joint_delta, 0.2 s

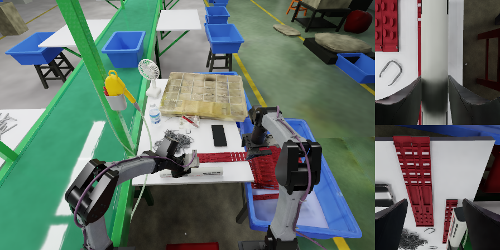R joints -1 117 102 -75 5 89, 390 -294 103, 0 -8 -100, -100 0 0, 74. L joints -35 107 66 -12 31 48, 325 -1 47, 12 -72 -68, -99 -1 -17, 32. Camera -94 0 816, 69 -1 -73, -3 -100 -1

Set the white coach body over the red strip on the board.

R500503501499500501501 L506499504503502504468
